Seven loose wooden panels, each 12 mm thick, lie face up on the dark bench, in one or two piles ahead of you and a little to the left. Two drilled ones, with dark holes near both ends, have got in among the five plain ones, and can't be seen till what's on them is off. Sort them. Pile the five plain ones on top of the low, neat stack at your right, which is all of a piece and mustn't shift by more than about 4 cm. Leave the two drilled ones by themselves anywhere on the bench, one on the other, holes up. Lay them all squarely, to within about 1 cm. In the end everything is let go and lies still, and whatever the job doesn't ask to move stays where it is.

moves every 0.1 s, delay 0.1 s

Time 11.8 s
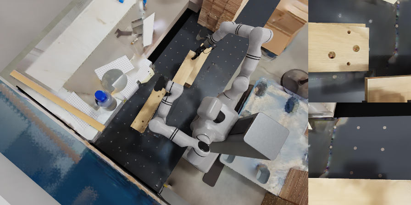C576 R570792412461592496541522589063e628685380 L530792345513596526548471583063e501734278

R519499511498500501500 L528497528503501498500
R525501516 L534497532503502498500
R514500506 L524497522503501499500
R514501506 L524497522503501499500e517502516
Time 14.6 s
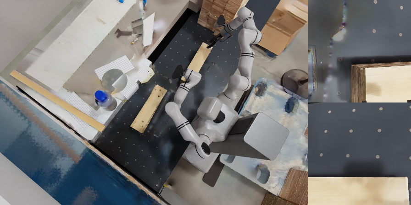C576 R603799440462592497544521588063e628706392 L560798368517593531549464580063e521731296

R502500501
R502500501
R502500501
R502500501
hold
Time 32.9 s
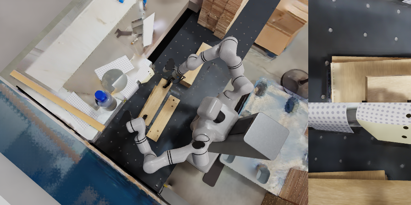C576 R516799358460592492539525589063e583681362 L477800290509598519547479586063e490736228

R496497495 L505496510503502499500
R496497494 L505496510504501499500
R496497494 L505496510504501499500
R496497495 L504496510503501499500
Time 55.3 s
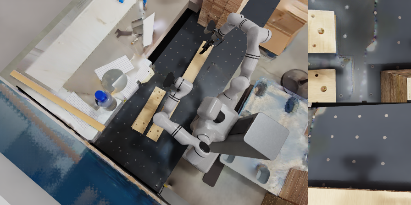C576 R585792423466594495543520588063e629689382 L543791351515594530549467581063e505732283

R472499475499498499500 L472501474
R483499486 L483500485
R483499486500498499500 L482501484
R478500481 L479501479500500501500
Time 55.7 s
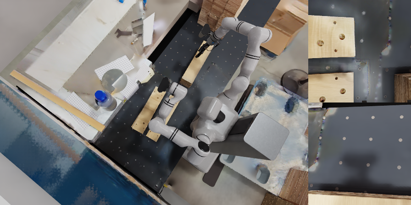C576 R577792415467594494543521588063e627686381 L535791343514595529548467581063e499733276

R470499475499498499500 L472501474e487509476
R482499485 L483500484e493508486
R483500485500498499500 L483502484499498500500
R478501480499499499500 L478501479
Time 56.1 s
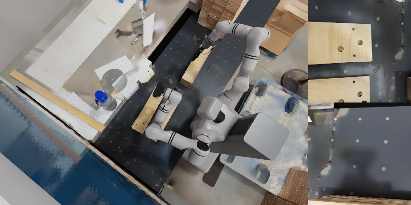C576 R568792408469595492543521588063e625685380 L527791335513595529548468582063e495736268

R471500473499497499500 L472502473498499501500
R482500485 L482502483
R482501484500498499500 L483502484
R478502480499499499500 L479502479
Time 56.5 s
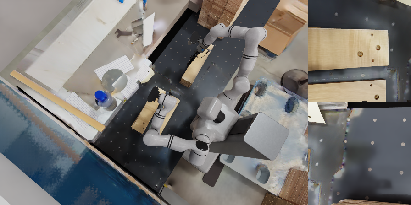C576 R560792400471595491543522588063e620684379 L519791327513595528548470582063e492737260

R472502474499497499500 L473503474499498500500
R483502485 L483502483
R483503484500498499500 L483504483
R478505480499500498500 L479505479499499501500
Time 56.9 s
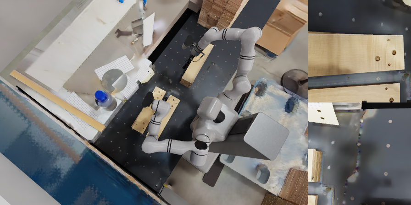C576 R552793393472595489542522588063e613683379 L511792319512595527548470583063e490738251

R472505473 L473506474498497501500
R482503484 L484504484
R483505484499498499500 L484505483
R478507480 L479507479
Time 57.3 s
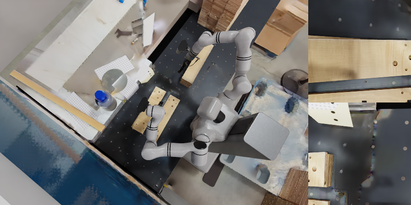C576 R543794385474596488543523588063e605683377 L503794311511596526547472583063e489739243

R472508473499498498500 L473509474
R483505484 L484506484
R484507484 L484507484499498500500
R479509480499499499500 L479510479
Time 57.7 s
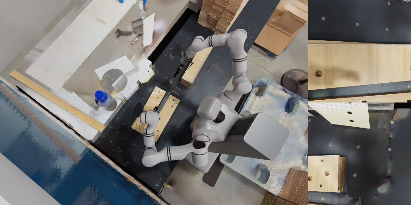C576 R535797378476596487542523588063e596685375 L496796304511596526547472583063e490740235

R473511474 L474512474498498500500
R484507484499499499500 L484508484499497500500
R485508484 L484507485
R479510481499500498500 L479510480499499501500
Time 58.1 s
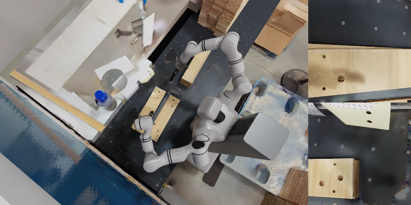C576 R527800370477596485542523588063e588687373 L488800296511596525547473584063e491741229

R474512474 L475513474498498501500
R484508484 L485508484
R486508484499498499500 L485507484
R481508483 L482508483
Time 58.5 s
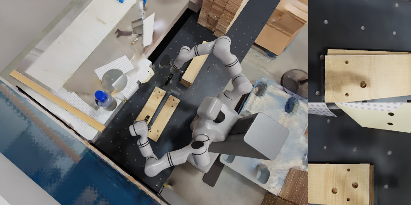C576 R519803363478596484542524588063e579691369 L481803289510597524547475584063e492742224

R481509480499499498500 L480510481499497500500
R486508484 L484508485
R491506489e492508498 L490505491
R494505491e494507499 L492504492
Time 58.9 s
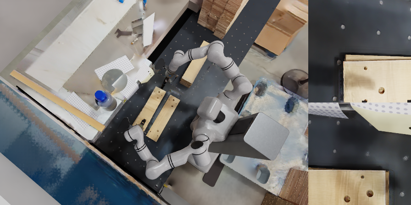C576 R512806357480596483542524588063e573695365 L474806283509597523546475585063e493742220

R494505494 L492504492
R494504493499500499500 L492504492
R494503494 L493503494e500503501
R495503495 L494502495
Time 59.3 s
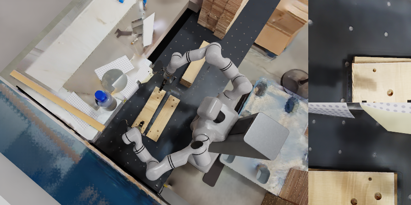C576 R510807354480597483542524588063e570697364 L471807280509597524546475585063e494742219

R496504494 L497504495
R496503494 L497504495499500500500
R496502494 L496504495
R497501496 L497503497
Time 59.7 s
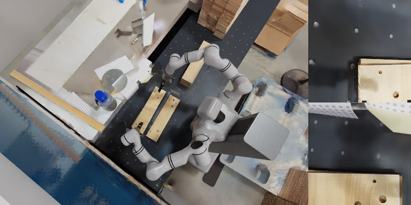C576 R508808353481597483542524587063e569699363 L470808278509597523546475585063e494743219

R498501497 L498502498
R499501498
hold
hold
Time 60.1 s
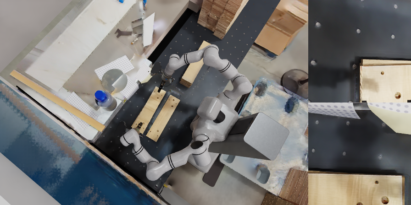C576 R507809352481597482542524588063e568700363 L469809277509597523546476585063e494743219

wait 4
R498507500499500499500 L497508501
R495514500498500498500 L494515501
R497522500499501497500 L494522502
R498526498499501497500 L495525503500501499500
R500525498 L499524502
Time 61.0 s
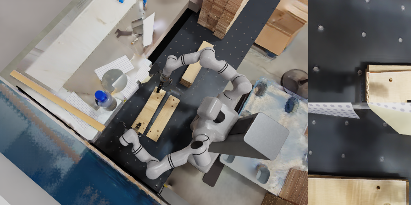C576 R505814352483597481543525587063e565705363 L466815277508597522547476585063e494745220

R501523499 L501520503
R499514497 L503513505
R497506495 L505506507
R495501492 L506502510
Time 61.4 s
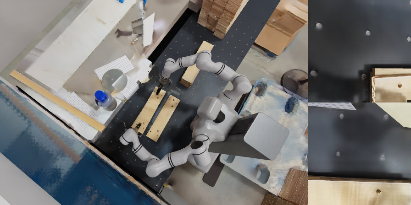C576 R505821350484597480544525587063e562711362 L466822278509597522546476585063e495748222

R494500489 L507500513
R496499492 L505499510
R497499493 L505498508
R499492493 L507491507
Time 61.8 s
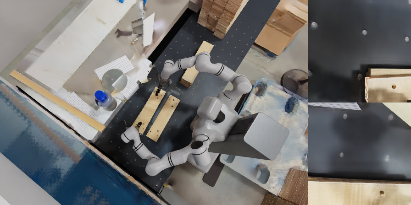C576 R504822349484597482544523587063e561711360 L467822280508597521546478586063e495749223

R501485492 L508484506
R507476489 L514476504
R514472486 L520472501502502500500
R512475486 L520477500502502499500
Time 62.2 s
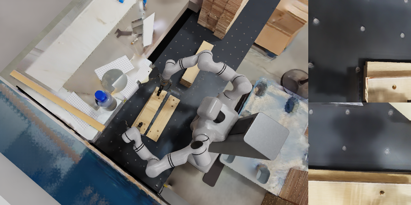C576 R508816347486597482544523587063e563706360 L470816278508598520546479586063e495747221

R506480488499501502500 L516482501503502499500
R500488492 L511490504503502499500
R496494494 L507495507503501499500
R494496495 L505497508503501499500
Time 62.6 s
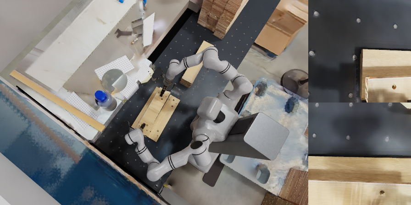C576 R512811344486597482544523587063e567698359 L474812276508598519547479586063e495745218

R495497495 L504496508503501499500
R495497495 L504496509503501499500
R496497495 L504496509503501499500
R496497495 L504497509503501499500
R495497495 L504497509503501499500
R495497495 L504497509
R495497495 L504497509
R496497495 L504497509
R496497495 L504497509
R496497495 L504497509
R502497491 L510497506503501499500
R508497488 L516497503503501499500
R518497483499501502500 L525497497503502499500
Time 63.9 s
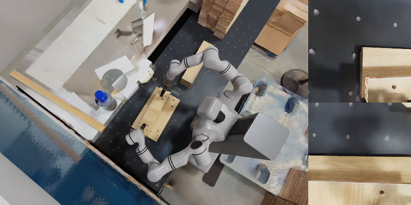C576 R513811344486597482544523587063e568697359 L475812275508598520547479586063e496746216

R523497480499502502500 L532498494503502499500
R517496483 L526498496502502498500
R514500484 L525503497502502498500
R518505482499501503500 L528506495503502499500
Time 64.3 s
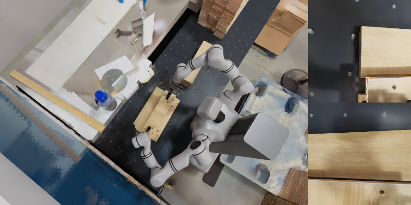C576 R523812338486597482546523586063e571691357 L484812271508598519548479585063e500747210

R516505484 L525506498503502499500
R509509489 L520511501503501498500
R506516490 L517518503503501499500
R504520491 L515521504503501498500
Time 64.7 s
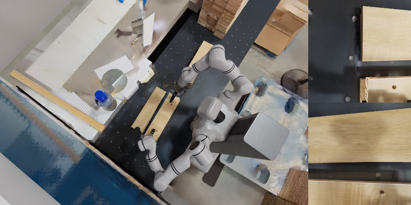C576 R531816334484597482546523585063e571690356 L491817267508598519549480585063e504750205

R500519494 L510518507503501498500
R496514496 L506513509503501499500
R495509497 L506509510503501499500
R497504502 L503503505503500498500
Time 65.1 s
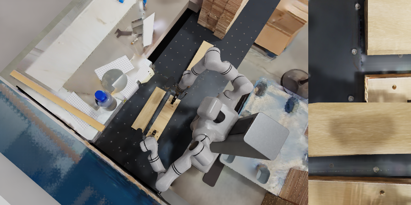C576 R533823333485597482547523585063e568694356 L493824266508598519550480584063e508754203

R500500507 L500500500503500498500
R502498509 L497498496
R504497511 L495497491
R503494508 L496493493
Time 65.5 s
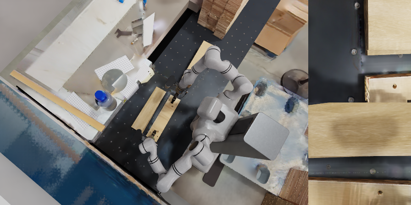C576 R533824335483597481546525585063e569694358 L492824265510597521550476583063e509754202

R502490505 L498490497
R503483501 L501484498
R504478500 L503478497
R504479499 L504479496e499494497
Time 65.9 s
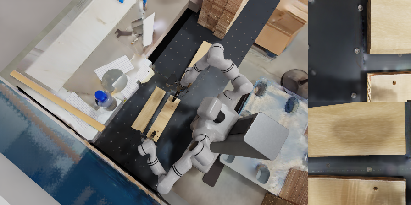C576 R535819336483597481546525585063e572691359 L492819263510597522549476584063e509752201

R505482499 L505483496e500496497
R504490500 L504491498
R501496501 L501497499
hold
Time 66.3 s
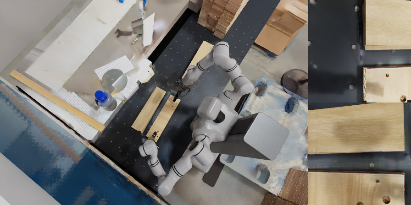C576 R536813335483597481546525585063e576686358 L494814262510597522549476584063e508750200

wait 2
R494500505501502501500 L494498504501501501500
R487499509502502503500 L487497508
R477498514503501506500 L477497514
R471498517503500508500 L470498518501500501500
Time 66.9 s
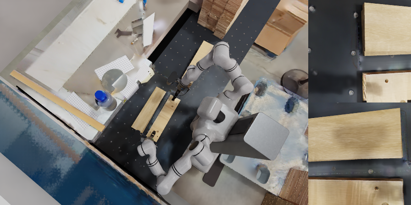C576 R533813338480596483547525585063e575686358 L490813264510597522550476583063e506749202

R474499515503500507500 L474498518
R476500514503500506500 L475498518
R476499514503500507500 L475498518
R477499514503500506500 L477498517501500501500
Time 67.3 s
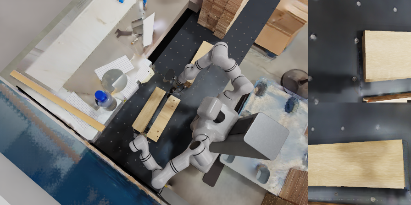C576 R522812344470595487544526586063e574687359 L479813270509597523551476583063e500748209

R482500511503500504500 L482499514
R489500506502499503500 L489500508
R492501505501499503500 L491500507
R491501506501500503500 L491501507
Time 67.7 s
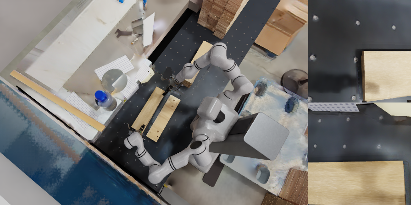C576 R515812348464593490543526587063e573689359 L472812275508597523551476583063e497746215

R491500505 L491500507
R492500504501500502500 L493500506
R494501503 L494501505
R495501503501499501500 L495501505501501500500
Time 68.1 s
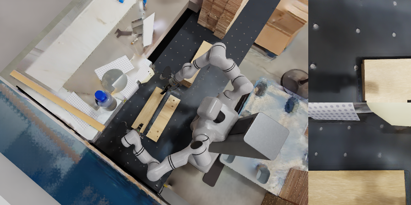C576 R512811349461592491542526587063e573690359 L469812277508597524551476583063e495745218

R495500504502499501500 L495501505
R495501503501500501500 L495501504
R495500502 L496501504
R497500501 L499501502
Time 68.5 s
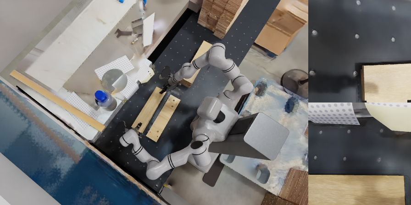C576 R510811351460591492542526587063e572690359 L467812278508597524552475582063e494745220

hold
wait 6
R497507501501499501500 L497507502
R495514503 L494514504
R495522504 L494521505
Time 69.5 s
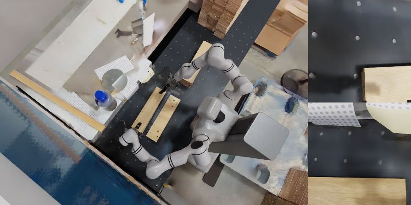C576 R509813351459591492541526588063e571692359 L466814279508597524552475582063e494746221

R494525503 L495524506
R497524500 L498523504
R499521499 L501519503
R498512497 L503511504
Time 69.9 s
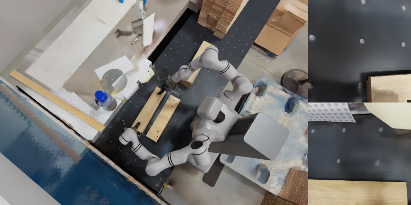C576 R507822352459591493541525588063e567699360 L464823281508597524552475582063e495749224

R497505495 L504505506
R494501492 L505501509
R493500490 L506500512
R494498492 L505499509
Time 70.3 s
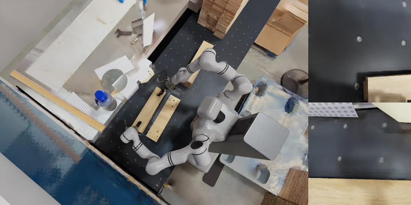C576 R506825350460591493541525588063e565701358 L465825282508597524551476583063e495751224

R496497493 L505498507
R497489494 L505490508
R496482495 L505482509
R500467502 L509467515
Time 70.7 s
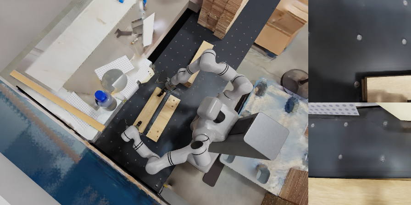C576 R506823349461592493541524588063e565699357 L466824282507597522551478583063e495750225

R505458506 L515458519
R511451514 L521452526502502500500
R515449517499500503500 L525450530
R515451518499500503500 L525452530503503501500
